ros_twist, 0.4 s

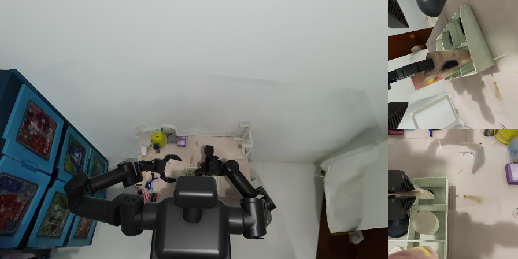R 303 -29 138, 6 35 -94, 2 -94 -35, 5. L 300 71 205, 0 -87 -50, 92 -19 33, 108. Camera -82 7 1464, 47 0 -88, 3 -100 2

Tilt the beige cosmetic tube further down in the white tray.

right_twist: {linear: {x: -0.004, y: -0.009, z: -0.008}, angular: {x: -0.06, y: 0.04, z: 0.04}}
right_gripper: {position: 0.000}
left_twist: {linear: {x: 0.000, y: 0.000, z: 0.000}, angular: {x: 0.00, y: 0.00, z: 0.00}}
left_gripper: {position: 0.108}
